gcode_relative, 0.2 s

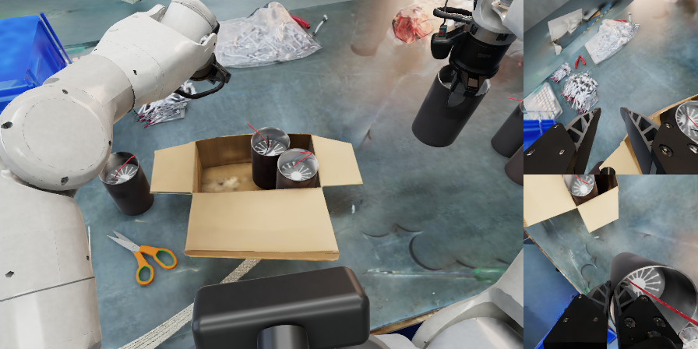R 460 -422 355, 0 -1 -100, 88 -47 0, 2. L 684 67 300, 58 -7 -81, -49 -82 -28, 32. Camera -4 21 849, 57 -8 -82, -14 -99 0

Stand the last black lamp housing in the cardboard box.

T1 G91 G1 X0.0 Y0.0 Z0.0 A0.0 B0.0 C0.0 S0.0
T2 G91 G1 X-19.5 Y47.9 Z-22.7 A1.8 B4.4 C-3.8 S32.3
